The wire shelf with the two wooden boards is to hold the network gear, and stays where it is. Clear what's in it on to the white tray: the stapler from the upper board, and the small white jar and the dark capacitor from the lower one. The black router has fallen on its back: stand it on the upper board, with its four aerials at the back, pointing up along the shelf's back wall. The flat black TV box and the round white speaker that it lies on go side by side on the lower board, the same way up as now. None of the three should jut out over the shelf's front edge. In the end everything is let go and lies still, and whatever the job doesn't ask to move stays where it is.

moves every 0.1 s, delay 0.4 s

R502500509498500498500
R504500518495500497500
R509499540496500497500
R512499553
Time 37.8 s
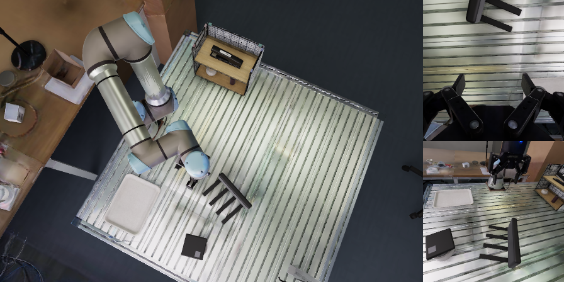C576 R484796288497600504549498587087

R515499570500499500494
R516500576500499500494
R517499580500499500491
R517499579
R517499580500499500494
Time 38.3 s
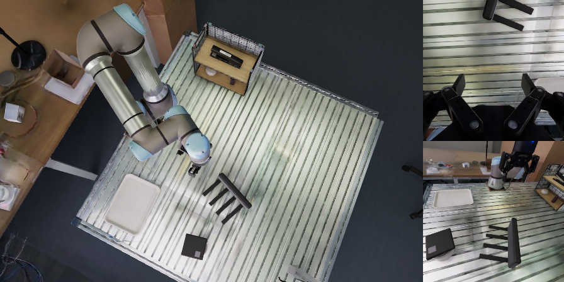C576 R487796302500600500549500587087

R517500581
R516500580500498500494
R517499579
R517499579500499500494
R518499579
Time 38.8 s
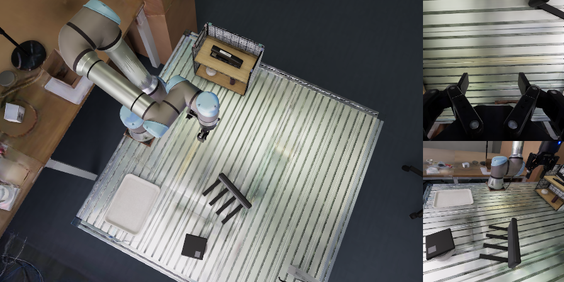C576 R494796334500600500548500588078

R517499579500499500494
R518499579
R517499580500499500494
R518499580
R517499580500499500495
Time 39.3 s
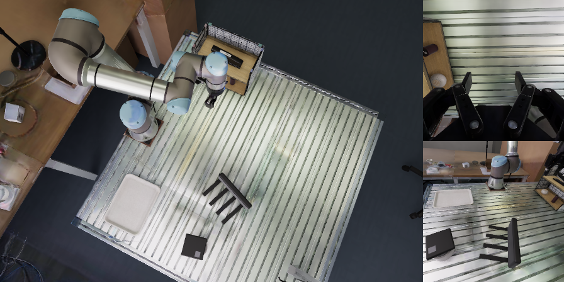C576 R502796370500600500547500588069

R517500580
R516500573500499500495
R515500566
R511500547
R506500534
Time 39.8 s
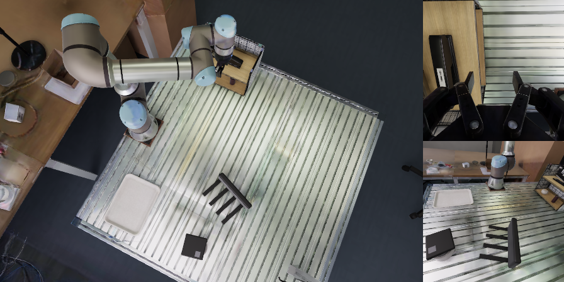C576 R511795410500600500545500589062

R502500515
R501500507
hold
hold
hold
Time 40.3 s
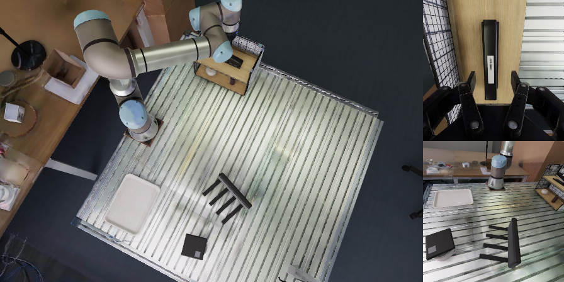C576 R516795432500600500545500589058

hold
R500508499
R501516498
R501532497
R502542497
R501539497500500500495
R501528498500500500495
R500513499500500500460
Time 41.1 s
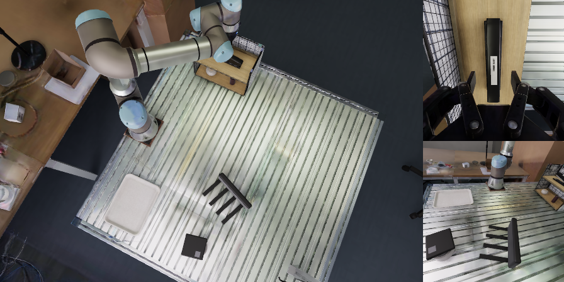C576 R517799434500600500545500589058

R500506500500500500460
R500501500500500500460
R500500500500500500464
R500501499500500500473
R500501499500500500473
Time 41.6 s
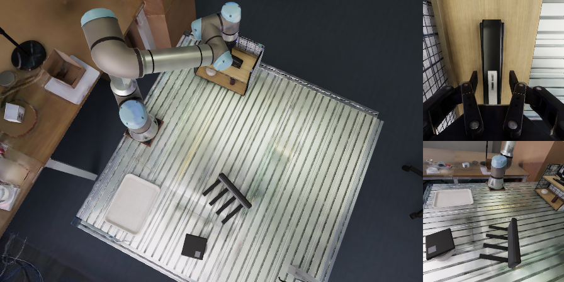C576 R517811433500600500545500589044

R499492498500500500473
R498484496
R494470487
R491463479
R483468462
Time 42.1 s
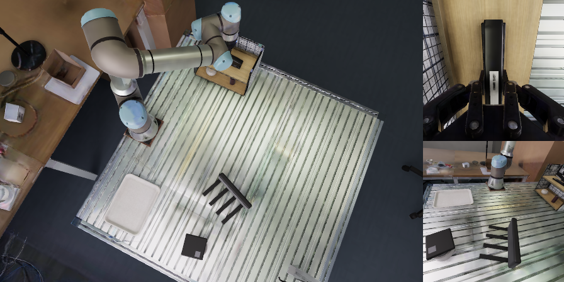C576 R517811433500600500545500590028

R478479451
R471490437500502500490
R469492433500504500490
R468495429500507500490
R469497429500508499490
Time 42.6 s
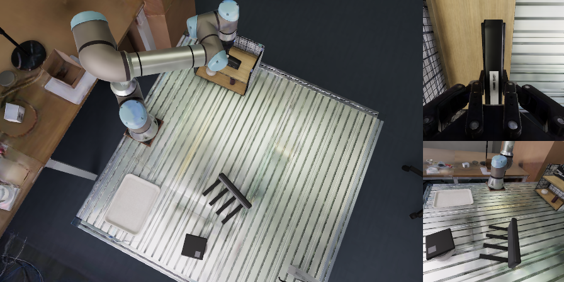C576 R514800426500600500545500590028

R470502429500511500490
R470505429500513500490
R471508429500516500490
R470510429499517499490
R469512430499519499490
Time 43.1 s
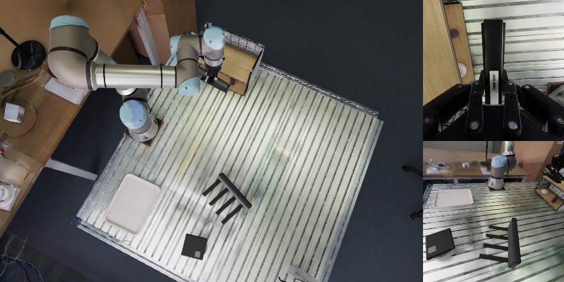C576 R498798393500600500552500585028

R467512431500519500490
R465512432500519500490
R464512434500519500490
R461513435500520500490
R459513436500520500490
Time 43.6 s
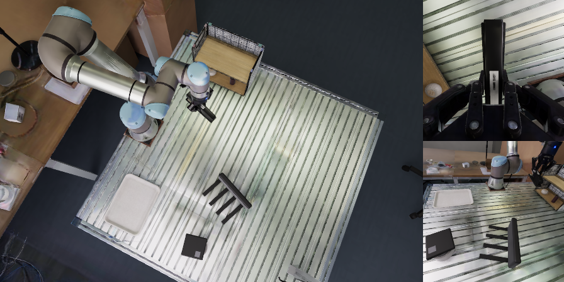C576 R485802361500600500572500569028

R456513438500520500490
R455513440499520500490
R452513441500520500490
R450513442499520500490
R448513443500520500490
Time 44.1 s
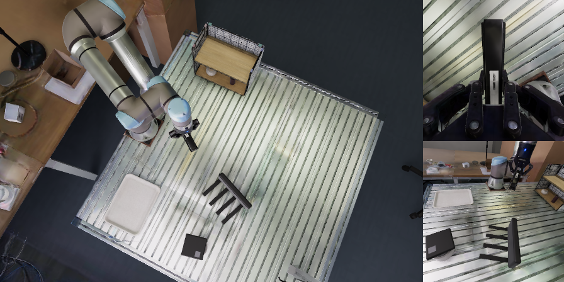C576 R469807334500600500589500546028

R447514445500520500490
R444514448500520500490
R443514450500520500490
R441514452500521500490
R441514453500521500490
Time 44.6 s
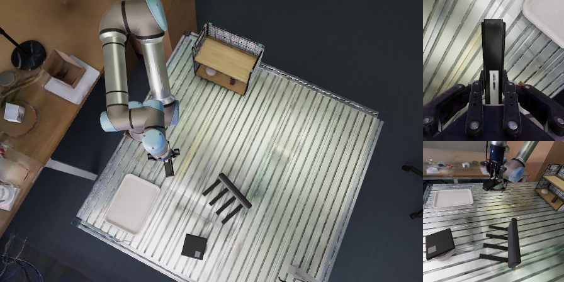C576 R445814305500600500599500514028

R439513455499520500490
R438514456500520500490
R440525460500517500490
R443535463500516500490
R456544472500510500490
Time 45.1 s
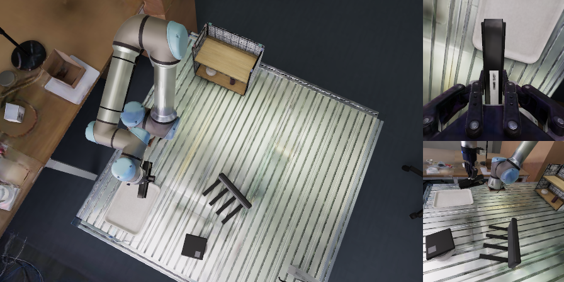C576 R419820283500600500598500481028

R467546479500507500490
R482537488
R488527494
R495512498
R498505499
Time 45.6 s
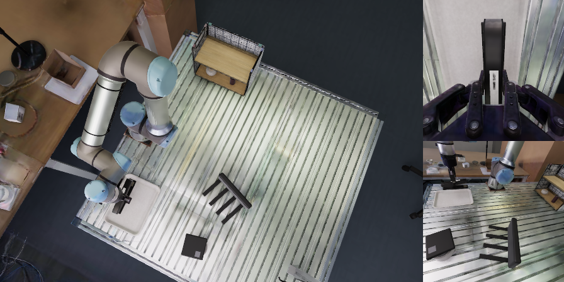C576 R396832267500600500591500459028

hold
hold
R502500492
R504500485
R508499467
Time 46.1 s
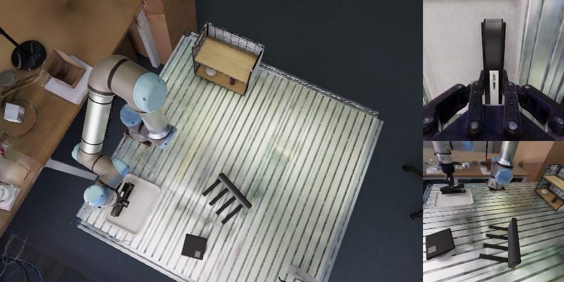C576 R390843264500600500590500457028

R510499456
R513499447500501500490
R513499448
R511502458
R507506470
R504511487
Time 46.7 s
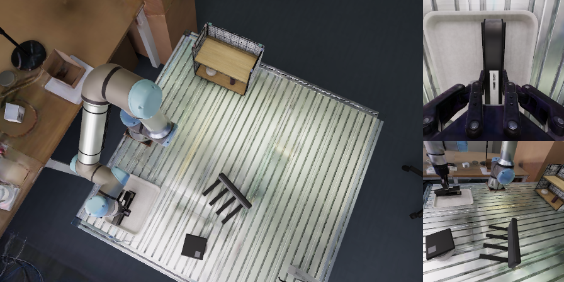C576 R393843254500600500590500457028

R501512493
R500509499500501500526
R500504500500501500526
R500500500500500500526
R500500500500500500519
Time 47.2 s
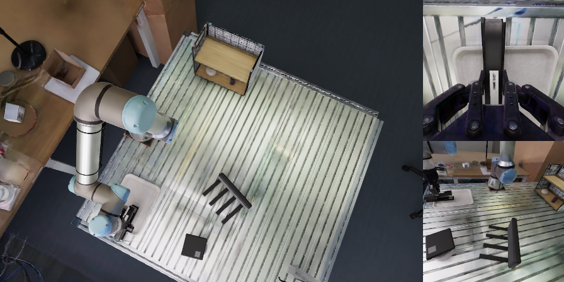C576 R397845237500600500590500457028

R500498500500499500507
hold
hold
hold
R500498499500500500460
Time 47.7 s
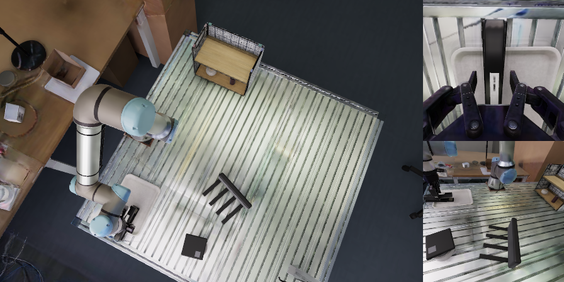C576 R397847237500600500590500456054

R500498499500500500460
R500499500500500500460
R500500500500500500463
R500500500500500500473
R500500500500500500473
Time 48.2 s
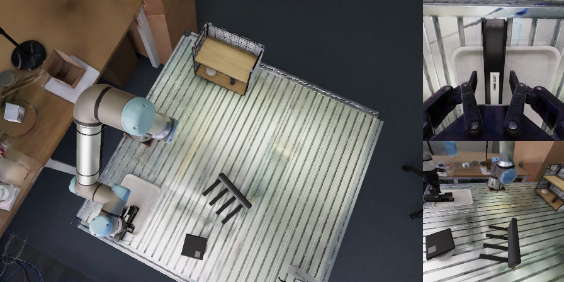C576 R397847237500600500590500457045

R500500500500500500473
R500493503
R500487505501500499490
R498481516502500499490
R495481526503500499490
R491486544503500499490
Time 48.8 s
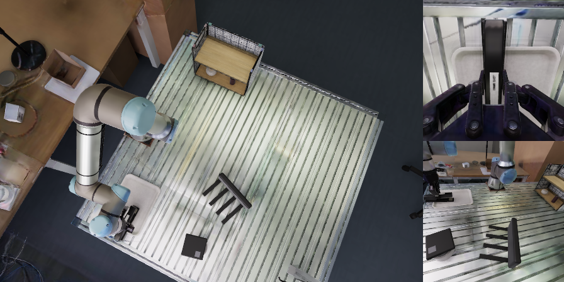C576 R397846237500600500590500457028

R488493554
R488500554502499499490
R489502546
R493510529
R496516517
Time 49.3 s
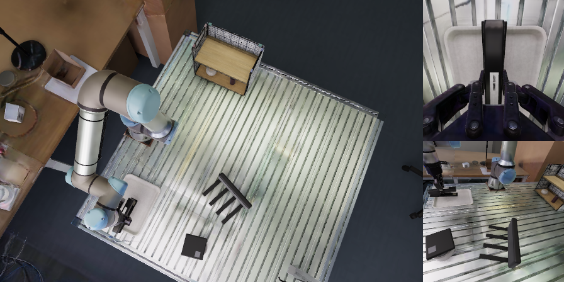C576 R395839248502600504590500457028

R499519505
R499517502
R499510501501500500527
R499504501501500500527
R500500501501500500527
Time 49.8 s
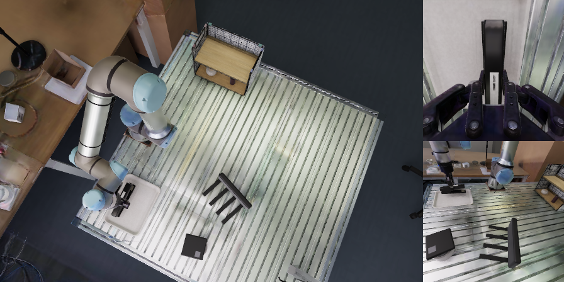C576 R392843264502600505591500458028

R500500500500500500519
R500500500500500500507
hold
hold
hold
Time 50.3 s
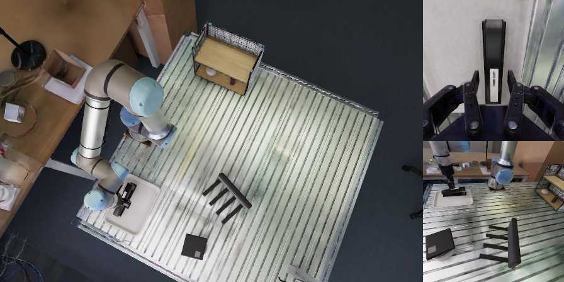C576 R392846264503600506591500458047

R499492500
R499483500
R501463499
R503451500
R516452500499496500500
R528462501499493500500
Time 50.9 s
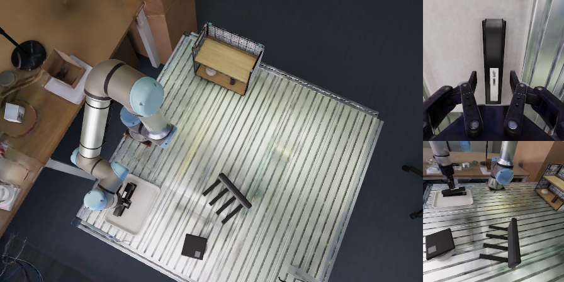C576 R392844264503600506591500458054

R551477502499488499500
R564485504499486499500
R577492505498483499500
R579493506498482500500
R580493505498482500500
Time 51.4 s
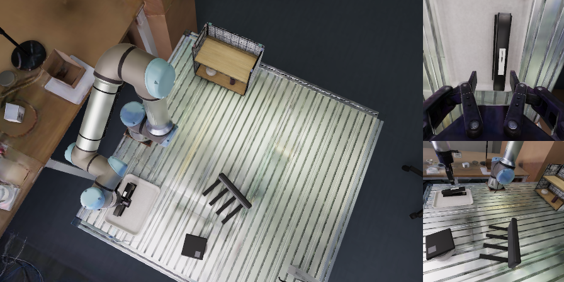C576 R399827265502600505593500463054

R579493505499482500500
R579493505499482499500
R579493505499482499500
R579494505499482499500
R579494505499482500500
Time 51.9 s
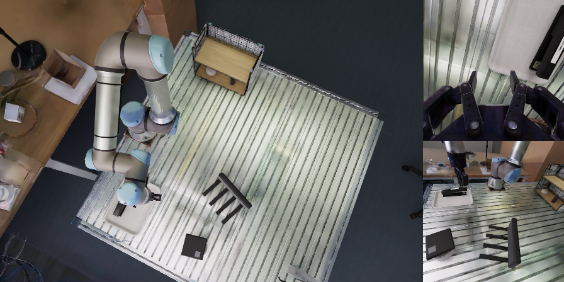C576 R432822267502600503599498489054

R580493505499482500500
R580493505499482500500
R579493505499482500500
R579494506499482500500
R579496506499481501500
